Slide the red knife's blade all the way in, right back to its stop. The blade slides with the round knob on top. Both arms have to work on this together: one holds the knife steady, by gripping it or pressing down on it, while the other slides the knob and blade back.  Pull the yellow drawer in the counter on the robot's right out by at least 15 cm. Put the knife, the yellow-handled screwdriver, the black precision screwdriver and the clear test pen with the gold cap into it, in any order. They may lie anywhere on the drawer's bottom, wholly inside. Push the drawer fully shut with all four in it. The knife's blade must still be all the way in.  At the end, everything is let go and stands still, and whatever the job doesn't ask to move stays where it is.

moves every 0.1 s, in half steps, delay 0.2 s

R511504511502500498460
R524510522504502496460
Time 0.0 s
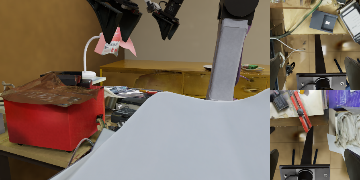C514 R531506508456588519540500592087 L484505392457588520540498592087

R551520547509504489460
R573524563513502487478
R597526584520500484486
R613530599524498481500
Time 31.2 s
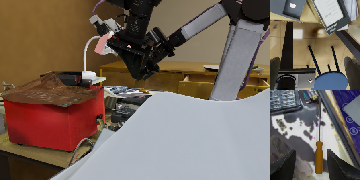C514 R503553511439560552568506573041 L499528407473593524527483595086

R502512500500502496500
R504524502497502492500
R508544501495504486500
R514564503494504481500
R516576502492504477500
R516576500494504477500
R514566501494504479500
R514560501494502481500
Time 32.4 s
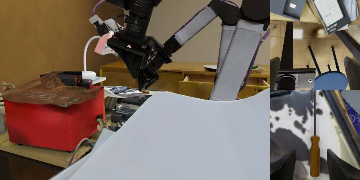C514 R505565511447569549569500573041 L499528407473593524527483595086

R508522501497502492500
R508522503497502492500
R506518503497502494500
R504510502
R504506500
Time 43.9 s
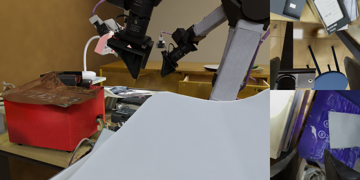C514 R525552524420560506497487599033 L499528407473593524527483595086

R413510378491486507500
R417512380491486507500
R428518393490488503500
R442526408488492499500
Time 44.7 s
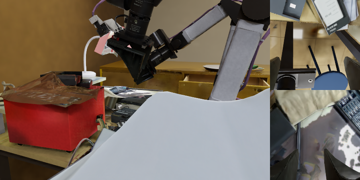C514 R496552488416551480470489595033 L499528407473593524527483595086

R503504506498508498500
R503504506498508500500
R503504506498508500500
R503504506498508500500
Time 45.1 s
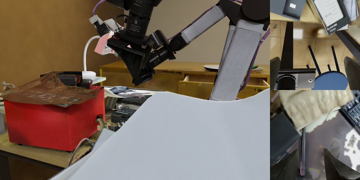C514 R495553487416551480471489595033 L499528407473593524527483595086

R506508503498506498500
R506508501
R506506499
R502500500
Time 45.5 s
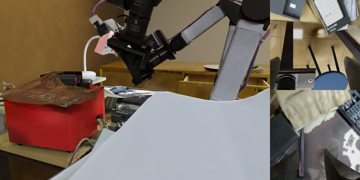C514 R495553488416551482473490596033 L499528407473593524527483595086

hold
R500496500
R500496500
R500496500
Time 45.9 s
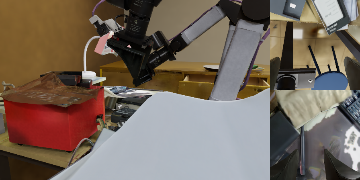C514 R495554488416551482474490596033 L499528407473593524527483595086

R500496500
R500496500
R500496500
R500496500
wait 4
R502510498500498496500
R502522496499498492500
R503544492497498486500
R503564490494496481500
R507576487492496477500
R507574489494498477500
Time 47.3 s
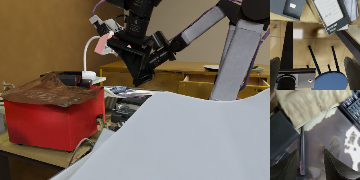C514 R496558488418554481473493596033 L499528407473593524527483595086

R507562489494498481500
R507556491494498483500
R508542495497498486500
R506530495497498490500
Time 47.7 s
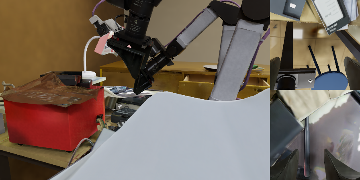C514 R496565487422559479472498596033 L499528407473593524527483595086

R504522496499498492500
R504520496499498494500
R504520496499498494500
R504520496499498494500
R504516496499498494500
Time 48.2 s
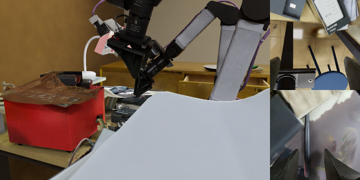C514 R497566487423561479472499596033 L499528407473593524527483595086

R502510498
R502506498
R502506498
R502504498500500498467
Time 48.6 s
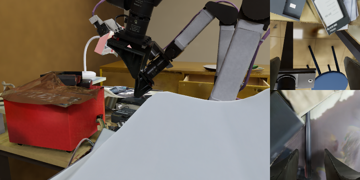C514 R497567486424561478472499596033 L499528407473593524527483595086

R502502498500500498467
R502502500500500498486
R502502502500502498493
R502502500500502498493
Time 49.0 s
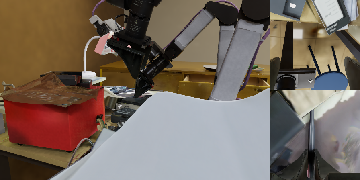C514 R497567486424561478471499596008 L499528407473593524527483595086

R502502502500502498493
R499498514
R499494528
R494476535500502504493
R490460539503502512493
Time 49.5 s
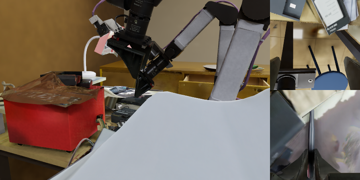C514 R497567487426563477470500596008 L499528407473593524527483595086

R490420535506502515493
R487382528508502519493
R492356537508504523493
R496346555511508527493
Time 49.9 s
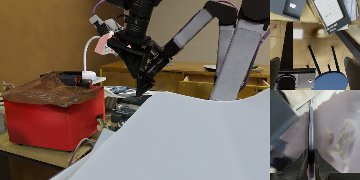C514 R500565489428566477471502596008 L499528407473593524527483595086

R519380583508516521493
R536416599508520517493
R557440619507524513493
R570446629507526513493
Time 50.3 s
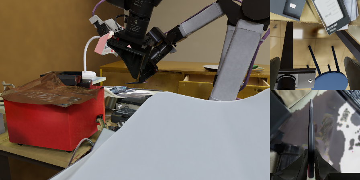C514 R504552499425564485480500598008 L499528407473593524527483595086

R577442637510528515493
R579438637514526517493
R584438634514524515493
R588440634516524514493
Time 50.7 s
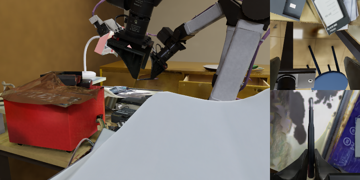C514 R520552520425567499501502600008 L499528407473593524527483595086

R592446631513524513493
R598454627511524511493
R605456622511524509493
R611456619513524509493
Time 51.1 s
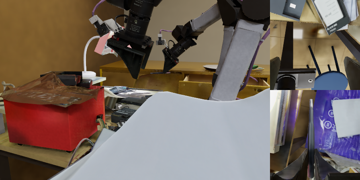C514 R538548540427567513520502598008 L499528407473593524527483595086

R619458614515524508493
R622462612515526508493
R630466605515526508493
R633468601515526508493
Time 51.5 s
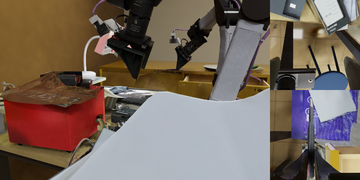C514 R559547557431567526537502593008 L499528407473593524527483595086

R637470594515528508493
R640472592515528506493
R636480584513528507493
R633486579513526507493
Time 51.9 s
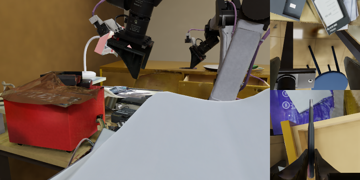C514 R583547571436566539554502584008 L499528407473593524527483595086

R611514565511522507493
R594538554511518505493
R565572541513512505493
R546592531511508505493
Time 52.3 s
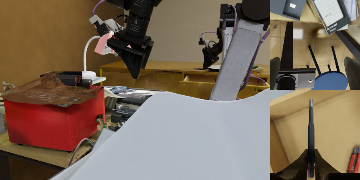C514 R602554581442566548565503576008 L499528407473593524527483595086

R523614508505504508493
R512628497501502508493
R508618495501502508493
R508604495503502506493
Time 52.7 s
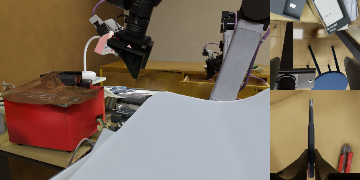C514 R607574585444564552567500574008 L499528407473593524527483595086

R508578499505502506493
R508560499505502506493
R508544501505502506493
R508536501505502506493
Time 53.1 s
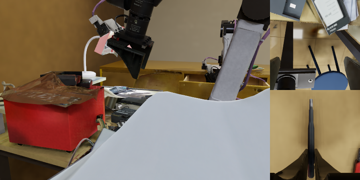C514 R607592585443565551567501574008 L499528407473593524527483595086

R508518501505502506493
R508502501505502506493
R510492503507502505493
R510492503507502505493
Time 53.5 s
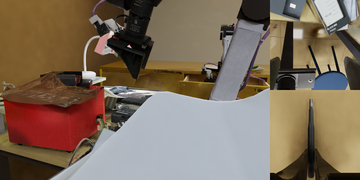C514 R606596584443565551567501574008 L499528407473593524527483595086

R510492503506502503493
R510492503506502503493
R508492503504502504493
R504494504
R500494502
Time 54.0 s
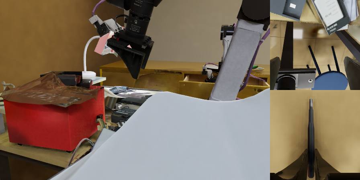C514 R608596585443563553568501573008 L499528407473593524527483595086

R498496502
hold
hold
hold
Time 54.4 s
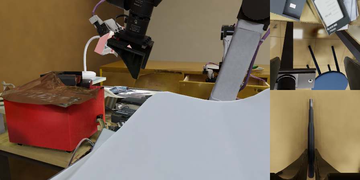C514 R608596585442562553568500573008 L499528407473593524527483595086

R502498502500500500523
R502498502500500500523
R502498502500500500517
hold
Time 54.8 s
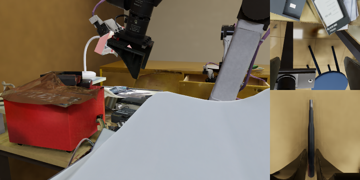C514 R607596585442562553568500573029 L499528407473593524527483595086

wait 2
R503484506504500498500
R503470512508500497500
R503446514508500497500
R503422514510500497500
R506376515510500495500
R506344517510500495500
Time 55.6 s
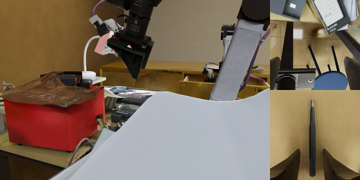C514 R607594584442563552568502573030 L499528407473593524527483595086

R502316522512500495500
R498306520514498495500
R473330511513496493506
R452356505513492493506
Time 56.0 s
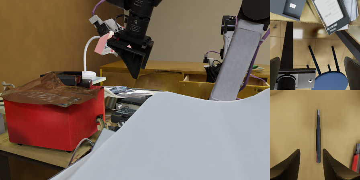C514 R607571583441563550568505573030 L499528407473593524527483595086

R415402491511488493500
R390436485511486491500
R364464468509484489500
R352484453505484489500
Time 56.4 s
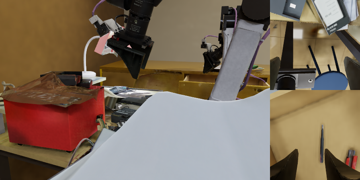C514 R597553583439561551563498578035 L499528407473593524527483595086

R347494444505484489500
R349496441505486491500
R353498437507488493500
R356500433508490495500
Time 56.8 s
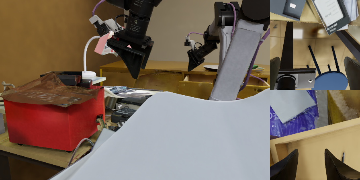C514 R566552574434560545549490586035 L499528407473593524527483595086

R361506424506492497500
R367508421506494499500
R373508417506496503500
R376508412505496506500
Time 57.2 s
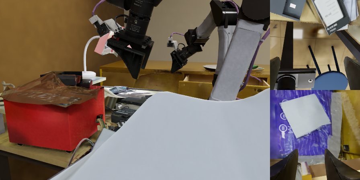C514 R544553564429558541540485591035 L499528407473593524527483595086

R380506406505496508500
R381504404505496510500
R385504401503496514500
R389502401504496516500
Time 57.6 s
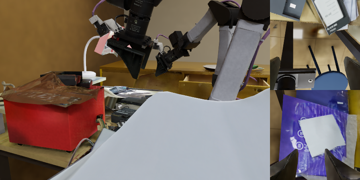C514 R517554546421550534529482594035 L499528407473593524527483595086

R392506411501500514500
R393514421499500510500
R400532448496506504500
R406538470496510500500
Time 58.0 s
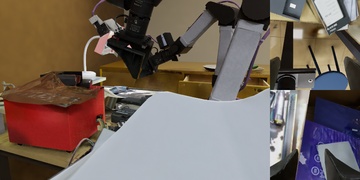C514 R496554529413541527521482596035 L499528407473593524527483595086

R421518494500514502500
R432496507505514506500
R459486514505512506500
R477484512504510504500
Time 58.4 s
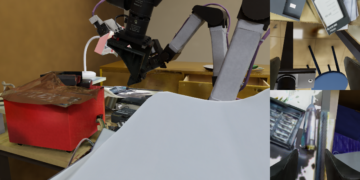C514 R486561526414543527522484596035 L499528407473593524527483595086

R485484510504508504500
R487484507504508504500
R487486507504506504500
R486486505502506504500
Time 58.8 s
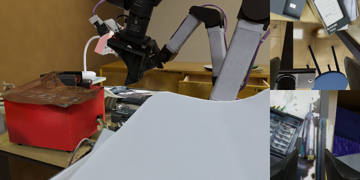C514 R485560526414543528523483596035 L499528407473593524527483595086

R488488503502504504500
R492492503
R496496502
hold
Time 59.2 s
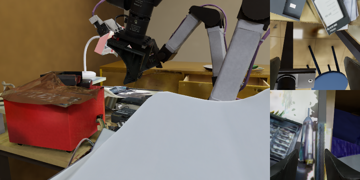C514 R483559527414541531526483595035 L499528407473593524527483595086

hold
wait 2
R498510498500504498495
R498520498498508496495
R500534496495508492500
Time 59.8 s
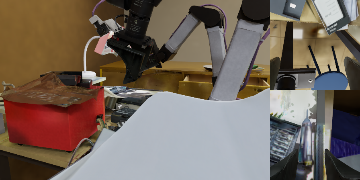C514 R483559527414541532527482595034 L499528407473593524527483595086

R502540500495510490500
R504536502495508492500
R504532502495506492500
R504520502
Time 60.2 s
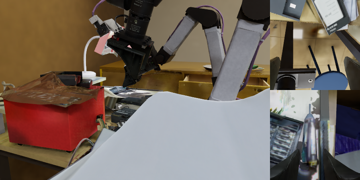C514 R482565526417545534529483594031 L499528407473593524527483595086

R502510502
R504506500
R504506500
R504506500
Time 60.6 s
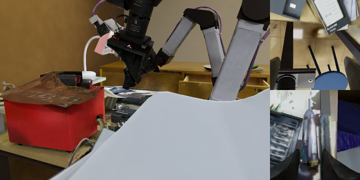C514 R482566527419547534531484594031 L499528407473593524527483595086

R504506500
R504506498
R504506498
R504506500
R504506498
R504506500
R504506500
R504506500
R504506498
R504506500
R504506500
R502504498
R502504498
R502504500
R502502500500500500469
R502500500500500498469
R502500500500500500482
R502498500502500500482
R500484500502500504482
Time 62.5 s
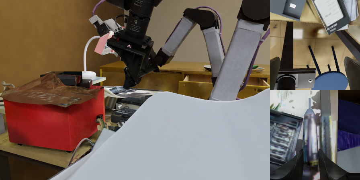C514 R482567527419547534530484594019 L499528407473593524527483595086

R498468502505500506490
R502452502505500510490
R506434501507500513490
R534428494507500513490
R561426490507500513490
R588432499507500509490
